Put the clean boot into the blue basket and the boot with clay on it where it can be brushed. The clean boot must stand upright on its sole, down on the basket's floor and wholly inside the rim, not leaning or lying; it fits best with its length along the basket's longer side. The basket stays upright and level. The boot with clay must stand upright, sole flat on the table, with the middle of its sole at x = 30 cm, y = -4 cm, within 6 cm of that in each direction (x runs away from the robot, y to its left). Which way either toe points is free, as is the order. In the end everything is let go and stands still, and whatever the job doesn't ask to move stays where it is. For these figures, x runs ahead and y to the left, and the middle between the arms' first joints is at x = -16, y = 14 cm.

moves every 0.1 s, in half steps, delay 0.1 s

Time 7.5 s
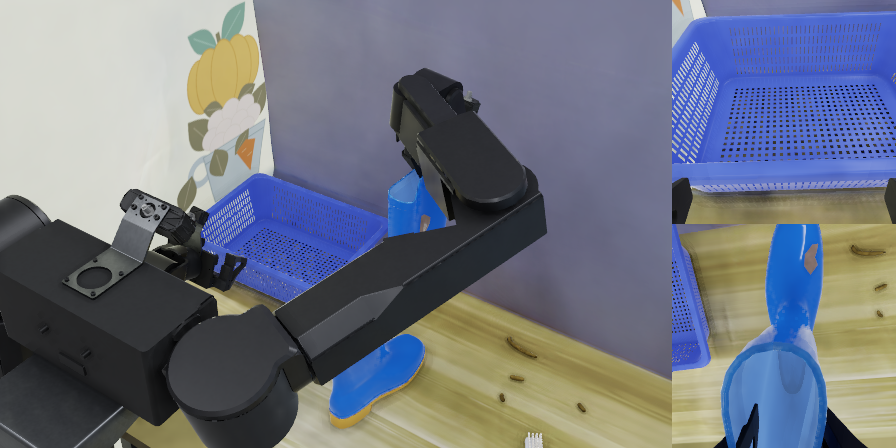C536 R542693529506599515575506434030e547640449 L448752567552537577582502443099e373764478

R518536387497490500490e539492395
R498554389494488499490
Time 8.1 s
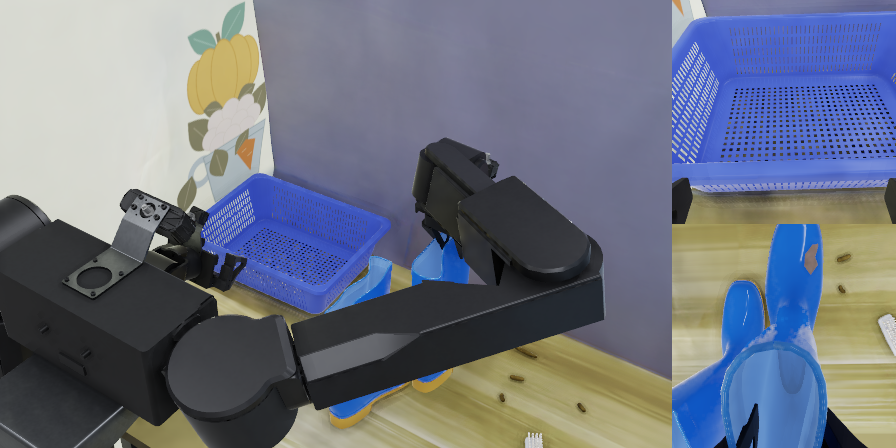C536 R543710503508598517580504441030e557646426 L448752567552537577582502443099e373764478

R484584463495496506490
R494558485
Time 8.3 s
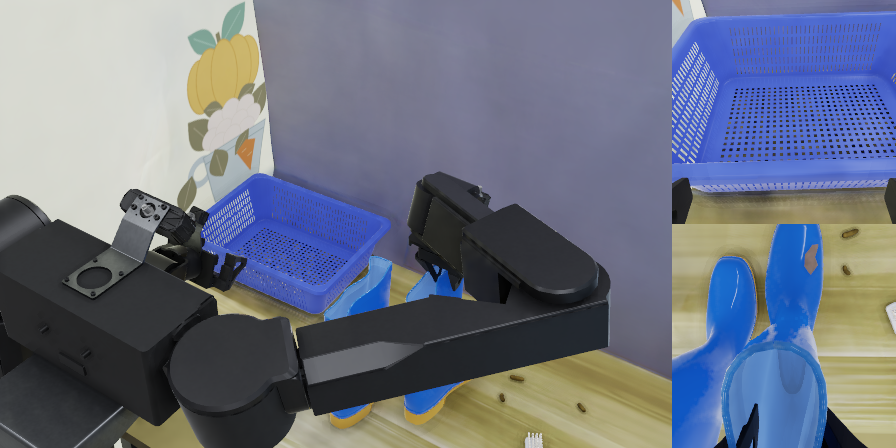C536 R542718500506599516582504442030e559651424 L448752567552537577582502443099e373764478

R499546488
R500536493
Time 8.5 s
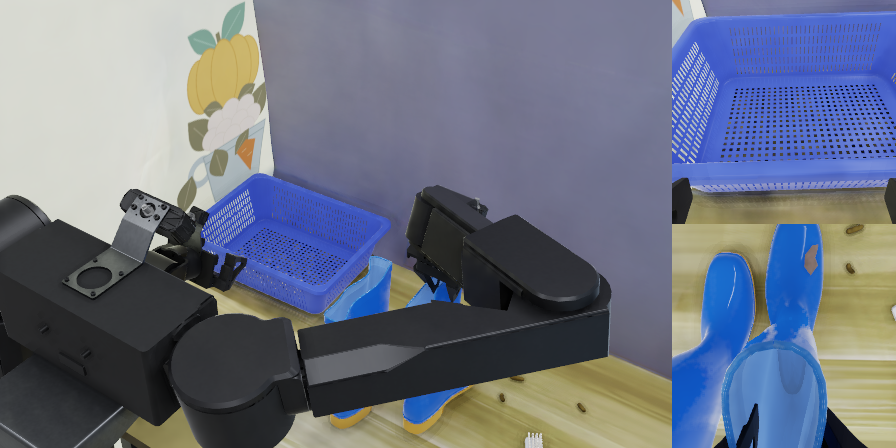C536 R541721499506599516582504442030e560653424 L448752567552537577582502443099e373764478

R501532492
R501524492497502502540e506526498
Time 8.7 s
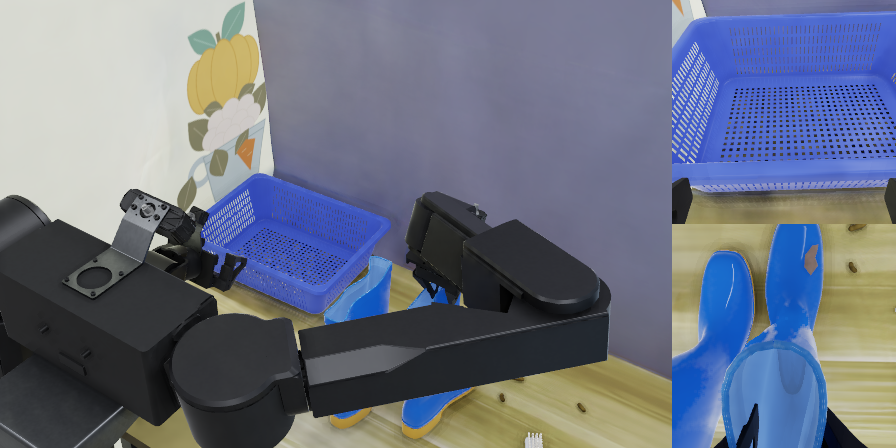C536 R541723499506599515582504442030e560655425 L448752567552537577582502443099e373764478

R503516493497502502540e505520497
R503514493498502501536
